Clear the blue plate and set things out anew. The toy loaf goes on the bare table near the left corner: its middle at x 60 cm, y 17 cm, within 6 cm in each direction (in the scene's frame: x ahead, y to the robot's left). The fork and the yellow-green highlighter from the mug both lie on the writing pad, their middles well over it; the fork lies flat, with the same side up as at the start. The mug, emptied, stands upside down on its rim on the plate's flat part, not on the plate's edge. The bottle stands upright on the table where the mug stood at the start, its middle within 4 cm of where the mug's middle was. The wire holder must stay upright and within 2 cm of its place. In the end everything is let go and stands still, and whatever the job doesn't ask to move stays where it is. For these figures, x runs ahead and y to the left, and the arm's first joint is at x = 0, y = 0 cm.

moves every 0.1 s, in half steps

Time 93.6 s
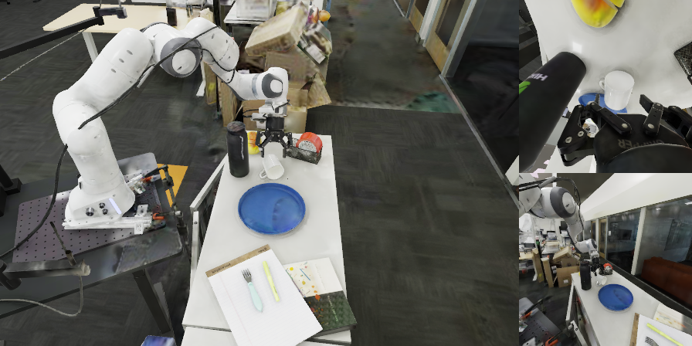C543 R513722504496582443596519521089e435600485

R493554479
R493548482
R492538483
R493524487
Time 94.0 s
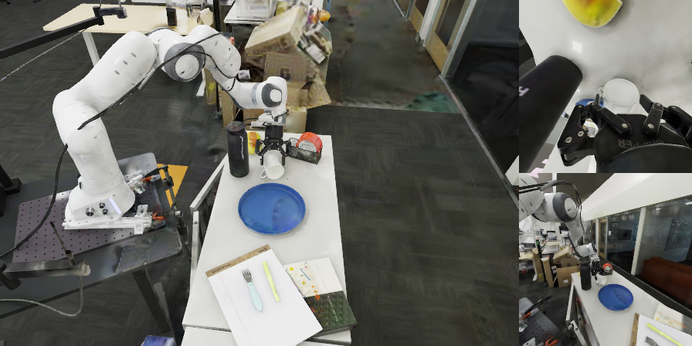C543 R513731501496582442595521522089e437604485

R496514490
R496504493
R497500494
R497498494503500497460
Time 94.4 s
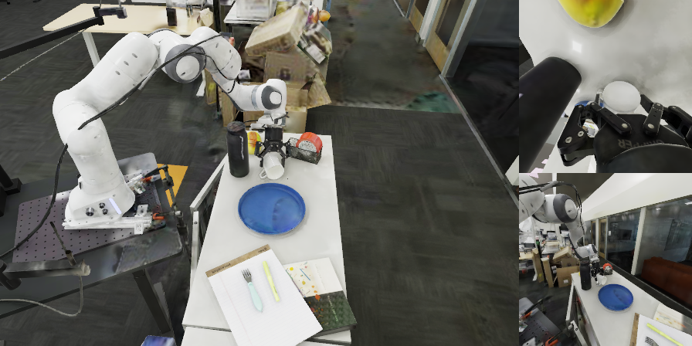C543 R512732501496582442595521523088e437605485

R497498494503500497460
R496498493503500497460
R496498493504500499460
R494498491504502499460
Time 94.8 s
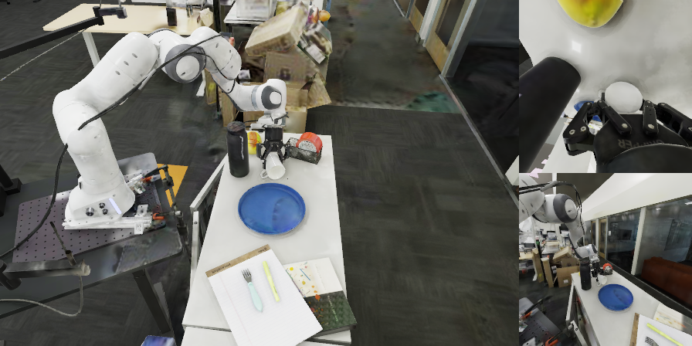C543 R513732501497582442595520523067e437604485

R494498491504502499460
R494482491506502500460
R494468494508500500490
R497426489521500505490
R497386486532500508490
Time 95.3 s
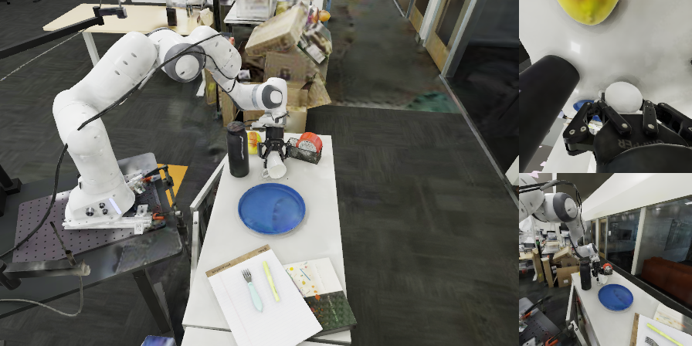C543 R514730501497583444595519523067e437602483

R499376470546500513490
R496382456555500516490
R494404442559498518490
R491424436561496519490
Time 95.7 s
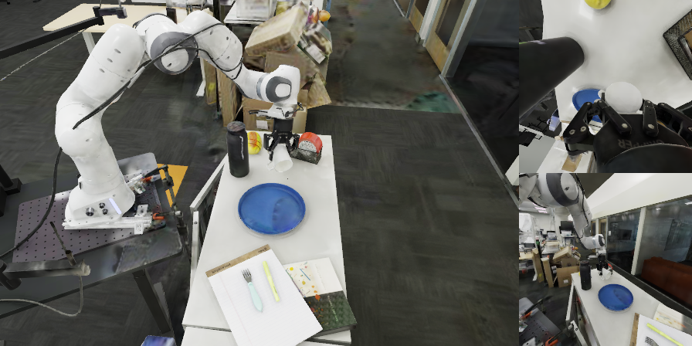C543 R519715496491593465594519527067e436590471

R490436438561496519490
R490440443561496516490
R491442445561496516490
R491442445561494514490
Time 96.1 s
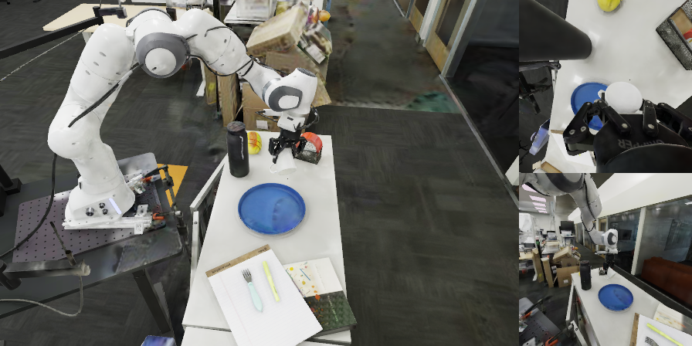C543 R521709485482598493592520533067e436584456

R491444442561494514490
R487446438559496512490
R474458433559496515490
R464470432558496516490
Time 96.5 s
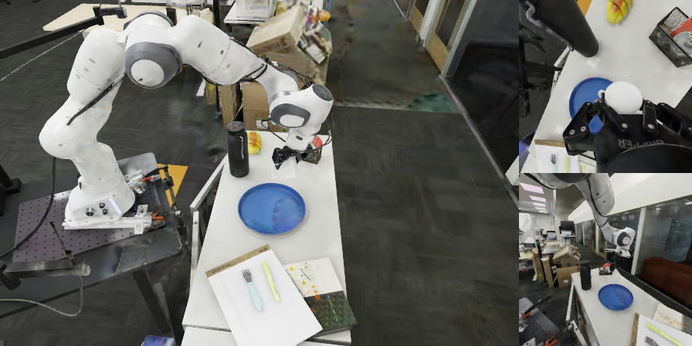C543 R523705476476595518591516538067e436582444

R456484437559496515490e494502419
R453498446559496515490e501514421
R451508453559496515490
R453514454559496515490
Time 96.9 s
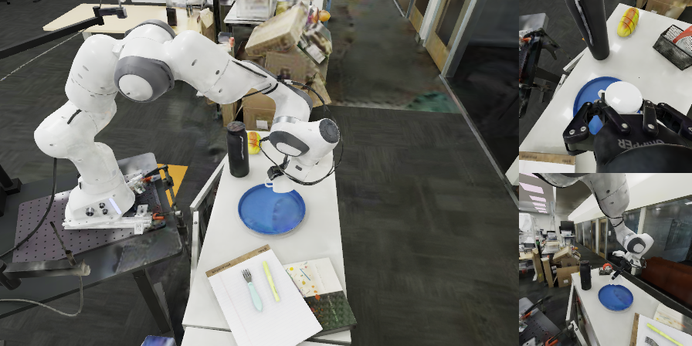C543 R516706463467583545589512544067e437585431

R455514457561496514490
R462514458563498514490
R471518464559500512490
R479524470555500511490
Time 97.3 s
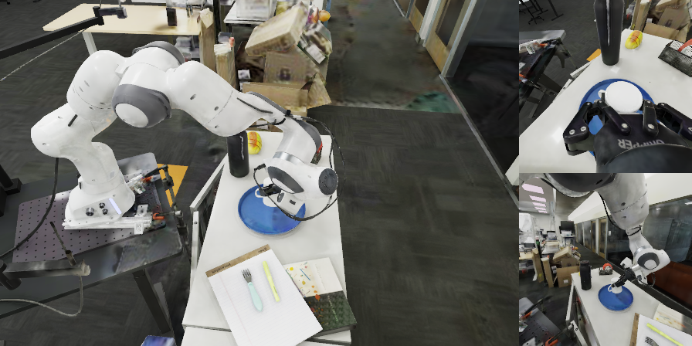C543 R508712455460565564588507548067e440594419

R492528483544500508490
R501532496535500505490
R508514506524500502490
R513510510517500500490
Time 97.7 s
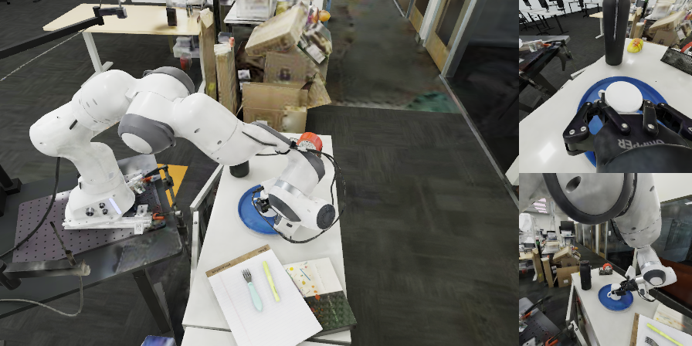C543 R506720453458554572587503549067e443605413

R511504509514500500490
R511502506511502500490
R508502503511502500490
R507500502508502500490
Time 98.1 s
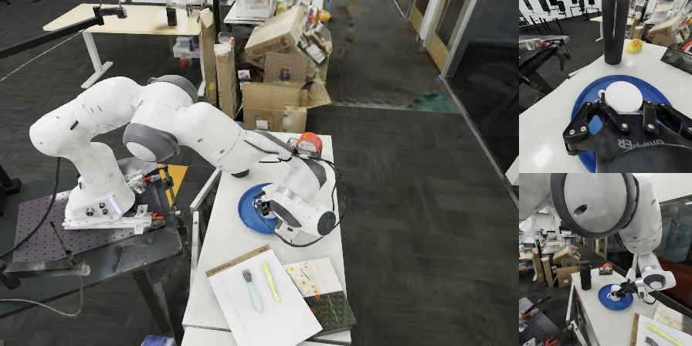C543 R506723453457552574587502549067e444610412

R507500502507502499490
R506506503507502499490
R506512503
R506514503
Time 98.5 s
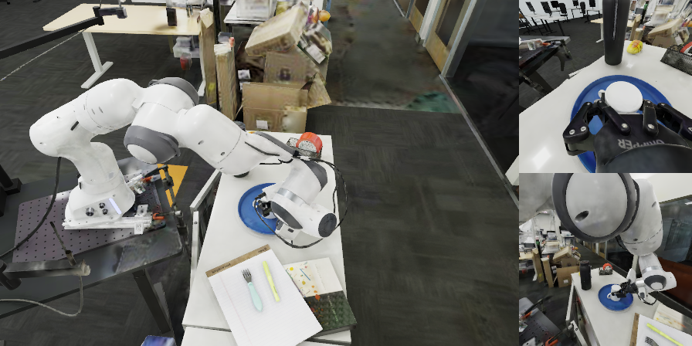C543 R507723453457551575587502549067e444611412

R506518503
R506522503
R506522503
R506522503
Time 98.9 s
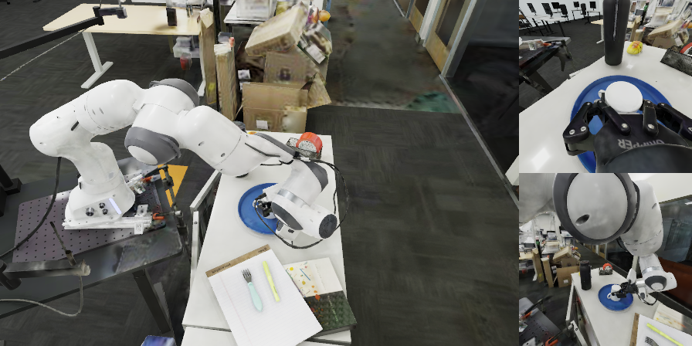C543 R507723453456550575587502550067e445612411

R506522503
R506522503
R506522503
R506522503
R506522503
R506522503
R503514503501504499522
R500504500501504499522
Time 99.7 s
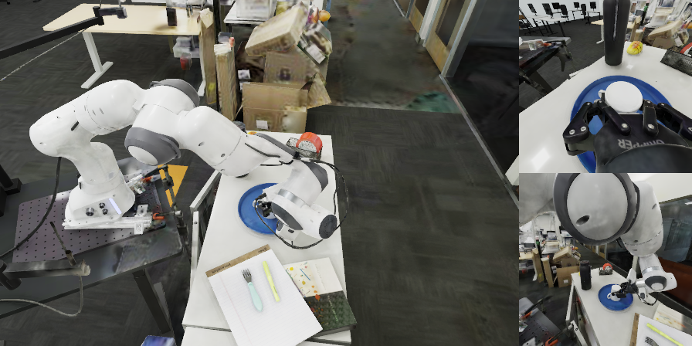C543 R506723453456550575587502550067e445612411

R501504499501504499522
R501498499501504499514
R509480489500504497505
R514462480
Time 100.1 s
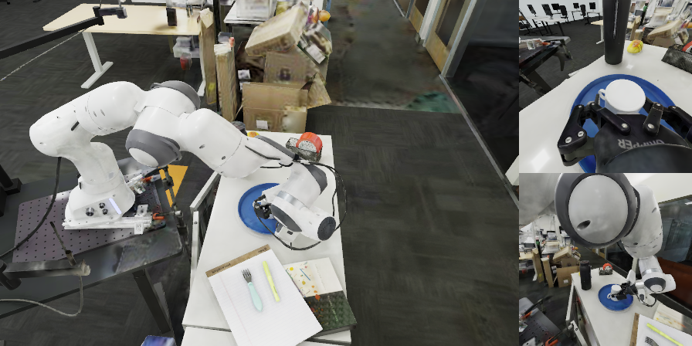C543 R506725453456549575587502549089e445613411

R517446472
R516430468
R513396465
R513368462
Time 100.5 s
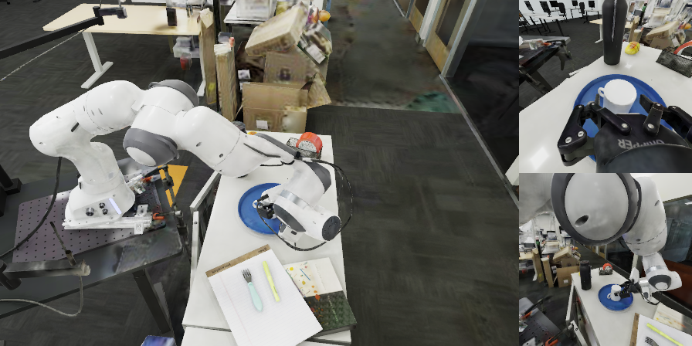C543 R509719449458550575587500549089e444611410

R510374468
R506390477
R500420489
R496444496
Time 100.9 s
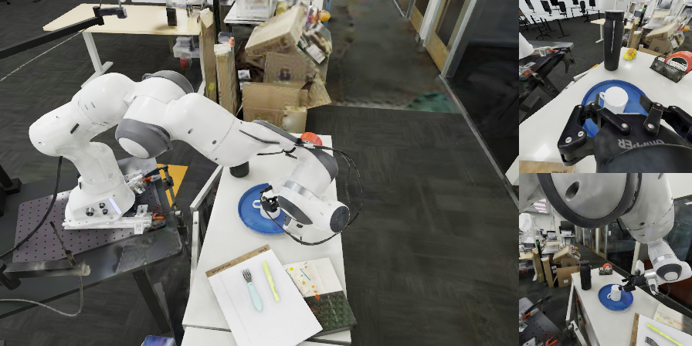C543 R512707445458551575587500549089e442606410

R494460500
R493466501
R493468501
R493468501
R494468500
R494468500
R494468500
R494468500
R494468500
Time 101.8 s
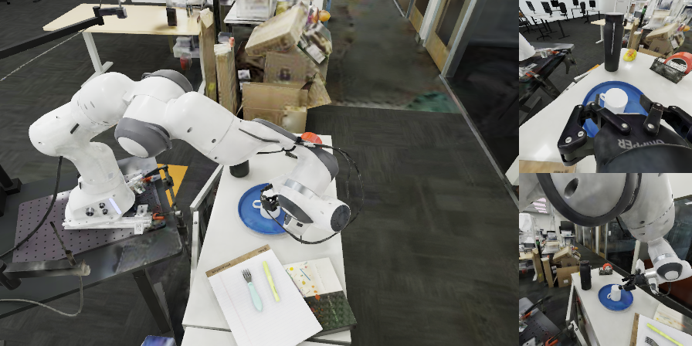C543 R511705445458551575587500549089e441605410

R494472500
R494478500
R494488503
R491496506
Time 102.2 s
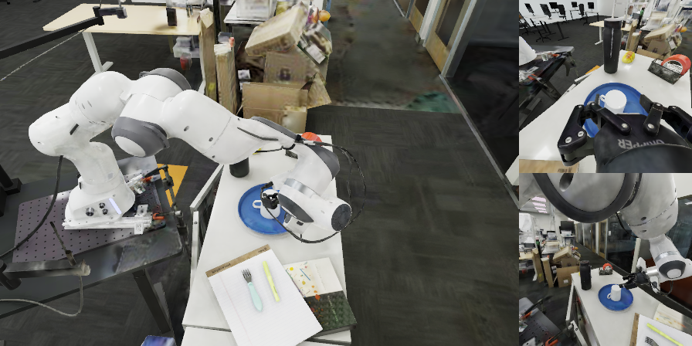C543 R512702445458550576588500548089e441604409

R493498507
R491498506
R493498504
R493498504
R493498504
R493498504
R493498504
R494498503
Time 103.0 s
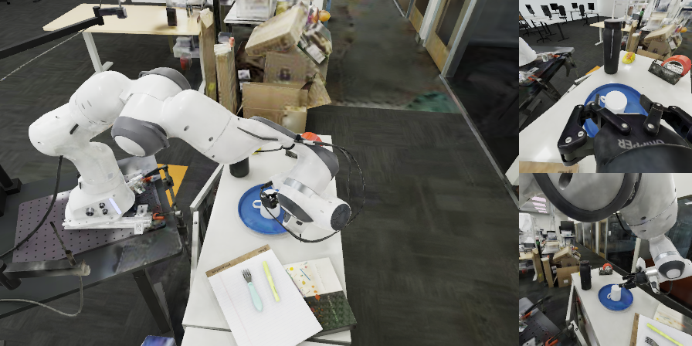C543 R511702445458550576588501548089e441604410

R496500501
hold
hold
hold
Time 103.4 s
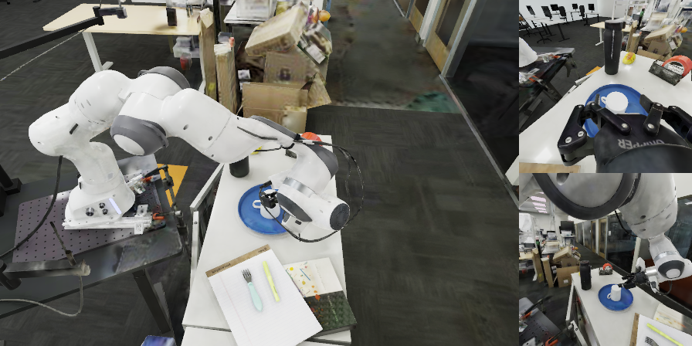C543 R511702445458550576588501548089e440603410

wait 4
R503502500
hold
hold
hold
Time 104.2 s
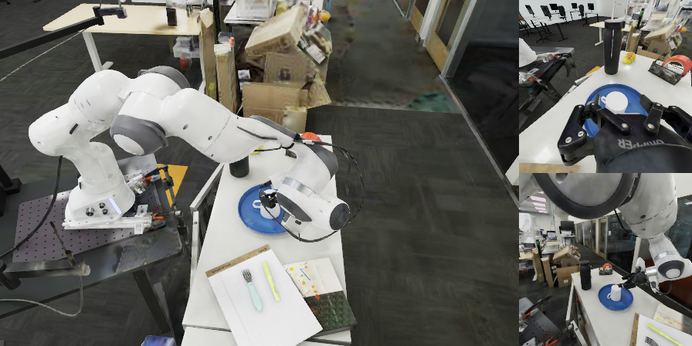C543 R511702445458550576588501548089e440603410

hold
hold
hold
hold
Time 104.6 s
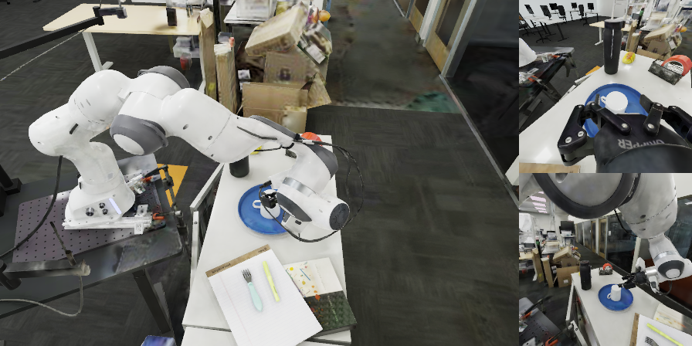C543 R511702445458550576588501548089e440603410

done
